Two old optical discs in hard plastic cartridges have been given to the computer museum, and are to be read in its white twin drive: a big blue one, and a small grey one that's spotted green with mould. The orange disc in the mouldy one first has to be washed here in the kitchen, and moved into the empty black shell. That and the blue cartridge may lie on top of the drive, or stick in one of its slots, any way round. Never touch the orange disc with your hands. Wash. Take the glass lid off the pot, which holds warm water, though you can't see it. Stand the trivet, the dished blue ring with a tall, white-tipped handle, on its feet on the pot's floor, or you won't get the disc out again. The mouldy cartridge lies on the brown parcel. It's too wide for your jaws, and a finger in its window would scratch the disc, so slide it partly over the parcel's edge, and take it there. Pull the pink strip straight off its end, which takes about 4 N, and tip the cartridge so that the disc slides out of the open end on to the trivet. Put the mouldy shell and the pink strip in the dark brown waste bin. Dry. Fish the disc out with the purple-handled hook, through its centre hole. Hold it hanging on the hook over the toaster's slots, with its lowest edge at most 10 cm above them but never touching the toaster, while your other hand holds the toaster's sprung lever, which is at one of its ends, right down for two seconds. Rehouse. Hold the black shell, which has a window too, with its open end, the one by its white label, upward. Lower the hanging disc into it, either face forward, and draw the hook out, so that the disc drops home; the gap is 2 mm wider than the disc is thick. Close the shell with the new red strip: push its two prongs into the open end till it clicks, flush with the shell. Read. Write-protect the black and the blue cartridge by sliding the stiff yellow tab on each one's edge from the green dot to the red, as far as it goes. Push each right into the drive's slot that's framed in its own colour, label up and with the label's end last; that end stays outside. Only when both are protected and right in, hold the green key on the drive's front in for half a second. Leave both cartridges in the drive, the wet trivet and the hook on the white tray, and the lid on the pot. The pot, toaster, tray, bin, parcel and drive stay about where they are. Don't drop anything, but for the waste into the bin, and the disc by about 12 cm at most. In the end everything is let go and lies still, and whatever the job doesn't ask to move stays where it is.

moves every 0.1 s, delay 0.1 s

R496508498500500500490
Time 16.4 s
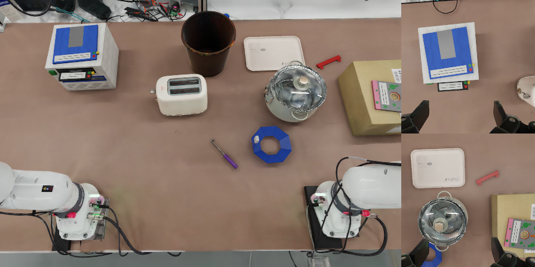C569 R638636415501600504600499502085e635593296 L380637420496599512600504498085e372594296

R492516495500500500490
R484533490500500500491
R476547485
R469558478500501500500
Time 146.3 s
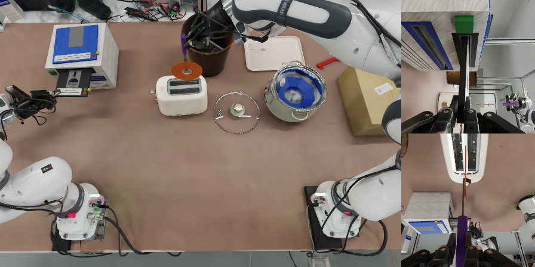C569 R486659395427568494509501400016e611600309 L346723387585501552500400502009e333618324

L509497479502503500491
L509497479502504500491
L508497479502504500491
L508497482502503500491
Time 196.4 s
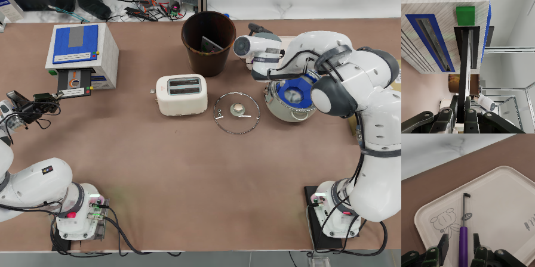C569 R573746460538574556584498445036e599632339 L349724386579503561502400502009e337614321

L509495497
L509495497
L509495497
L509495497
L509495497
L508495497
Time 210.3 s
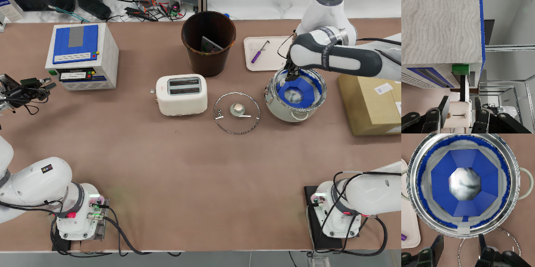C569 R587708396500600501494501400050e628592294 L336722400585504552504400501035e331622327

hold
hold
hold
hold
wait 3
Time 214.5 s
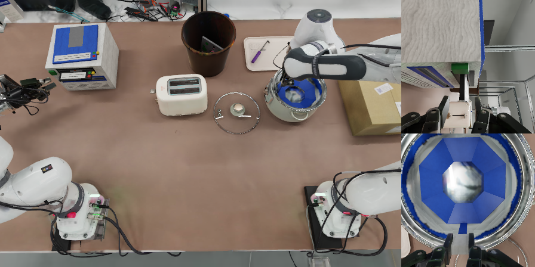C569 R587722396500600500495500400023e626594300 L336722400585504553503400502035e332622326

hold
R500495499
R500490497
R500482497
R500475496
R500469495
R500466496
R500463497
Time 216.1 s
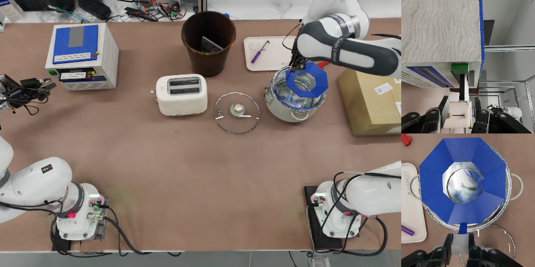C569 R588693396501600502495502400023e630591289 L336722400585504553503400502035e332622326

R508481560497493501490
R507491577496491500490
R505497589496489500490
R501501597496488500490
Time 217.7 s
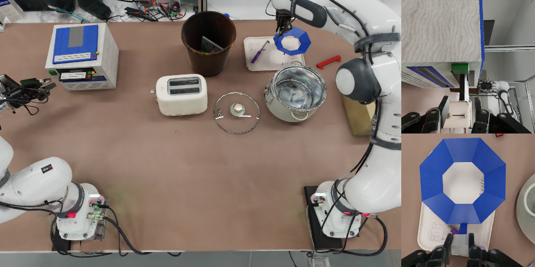C569 R590718460504600500521500402023e616630345 L336722400585504553504400502035e332622326

R494539500499502504490
R494532499499503504490
R495527499499503504490
R495521499499503504490
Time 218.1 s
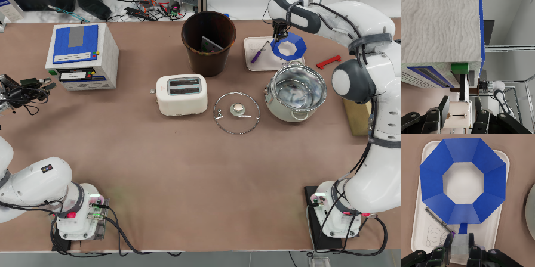C569 R589728461504600501521500402023e616633347 L336722400585504553504400502035e332622326

R495518499499503504490
R495514499499503504490
R495511499498503504490
R496509499498503504490
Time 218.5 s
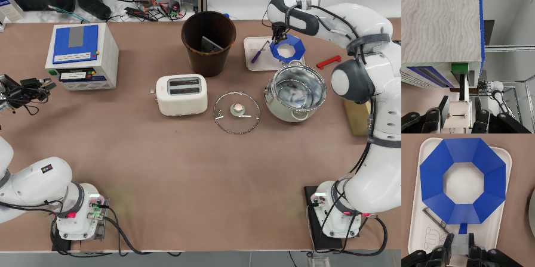C569 R589731461504600501521500402023e616634347 L336722400585504553504400502035e332622326

R496509499498503504490
R496509499498503504490
R495509499498503504490
R496508500499502504523
R497505501499502503523
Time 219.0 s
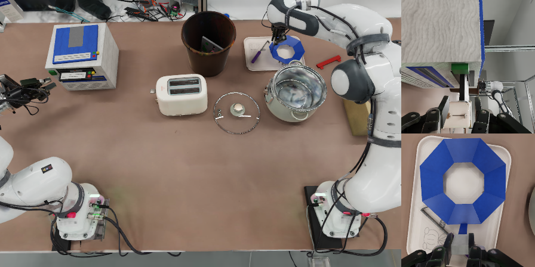C569 R589733460503600500520500402023e616634348 L336722400585504553503400502035e332622326

R498502502500501502523
R498500502500500501514
R497499502
R498499502
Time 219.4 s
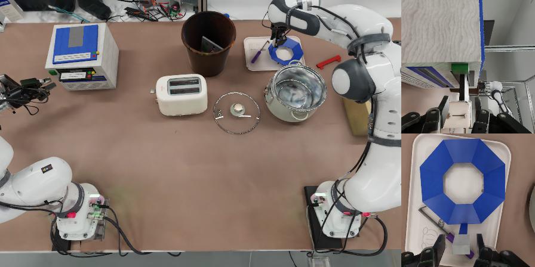C569 R589734460501600499519499402046e617635348 L336722400585504553503400502035e332622326

R499500502
hold
hold
hold
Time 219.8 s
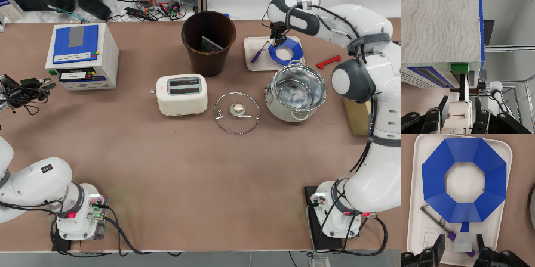C569 R588733461500600500519500402046e617635348 L336722400585504553503400502035e332622326

hold
hold
hold
hold
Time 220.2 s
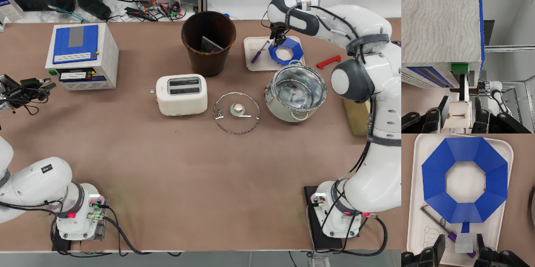C569 R588734461500600500519500402046e617636348 L336722400585504553503400502035e332622326

R501499498
R501499498
R501499498
R501499498
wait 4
R500489499
R500479499
R500465498
R499453497
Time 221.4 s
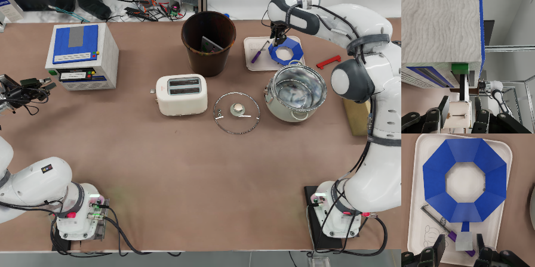C569 R588731461501600499519499402046e617635348 L336722400585504553503400502035e332622327

R492460484
R486471472
R476490454500499500530
R469505437499499500530
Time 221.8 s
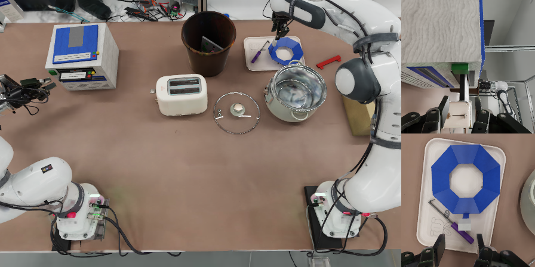C569 R585720459500600500521500402047e616630345 L336722400585504553503400502035e332622327

R464513425500500500528
R463515418501501499515
R465514414501501499500
R467512414
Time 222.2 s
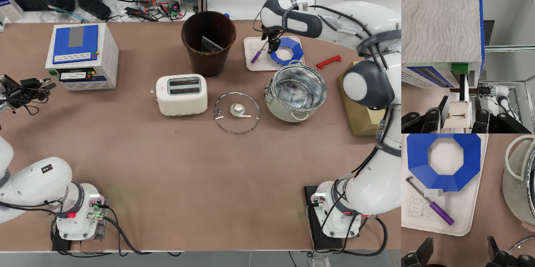C569 R573723442500600498524498403076e614620336 L336722400585504553503400502035e332622327

R469511415502500499500
R471510417503500498500
R471511418503499498500
R471511419504499498500
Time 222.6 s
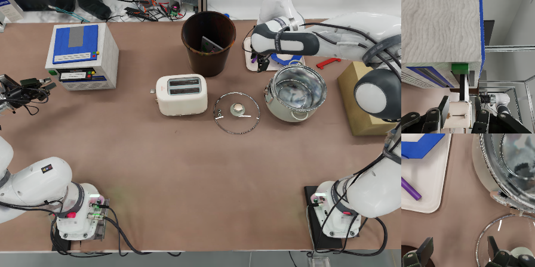C569 R560727419499600496525497403075e612610326 L336722400585504553503400502035e332622327

R471511421504499499500
R471510423504499499500
R475509429504499499500
R477509435504499499500
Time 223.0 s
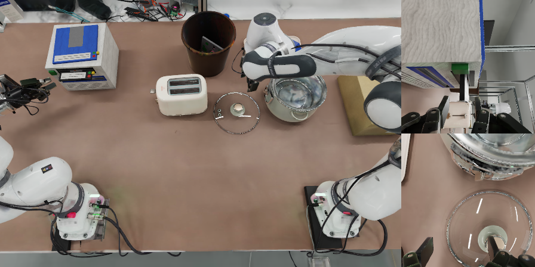C569 R548732397499600496527496404075e610605317 L336722400585504553503400502035e332622327

R485513450504500499500
R491518463504500499500
R499519478504501499500
R504518489504501499500
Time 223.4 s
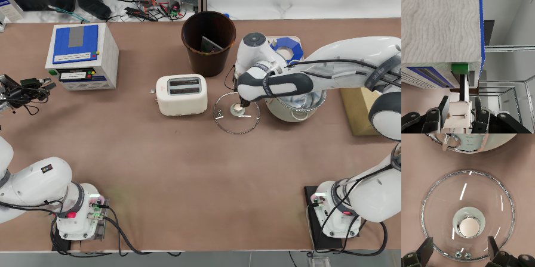C569 R541736382500600496528496404075e609603313 L336722400585504553503400502035e332622327

R504513495504501500500
R503509498504501500500
R502506499504501500500
R502504499504501500500
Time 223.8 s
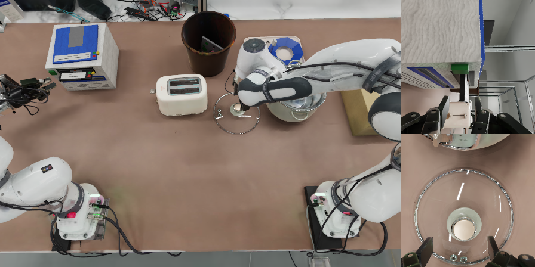C569 R541739381500600497528497404075e608603313 L336722400585504553504400502035e332622327

R502504499504501499500
R503504498503501499500
R502504497
R501502497
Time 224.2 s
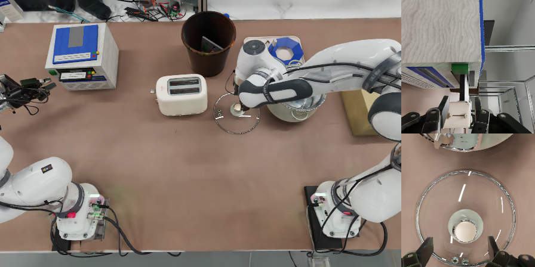C569 R542740381500600499528499404075e608603313 L336722400585504553503400502035e332622327

R500500498
hold
R500498500
R501498500
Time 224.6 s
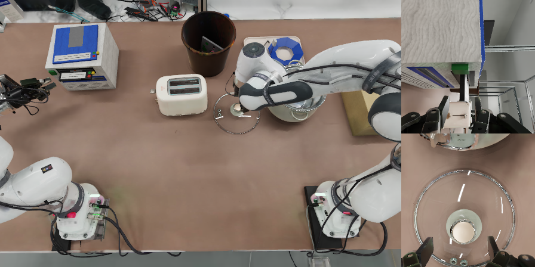C569 R542740380501600499528499404075e608603313 L336722400585504553504400502035e332622327

R501498500
R501498501
R501498500
R501498500
R500498500
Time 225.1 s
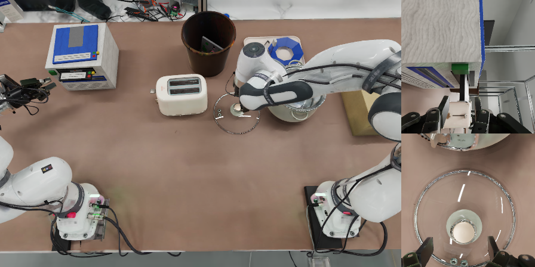C569 R542740381500600499527499404075e608603313 L336722400585504553504400502035e332622327

R500498500
hold
hold
hold
hold
